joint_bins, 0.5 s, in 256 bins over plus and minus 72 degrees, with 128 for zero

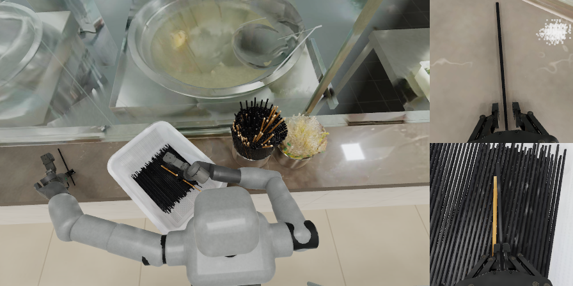R joints 52 1 -72 -96 104 61 -64, 352 199 47, 31 45 -84, 82 -57 0, 5. L joints 78 109 -26 -38 -124 26 -14, 421 792 18, 49 33 -80, 52 -85 -4, 21. Camera -27 30 1112, 45 -2 -89, -9 -100 -2

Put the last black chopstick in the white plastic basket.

128 128 128 128 128 128 128 0 130 129 127 129 127 127 128 77
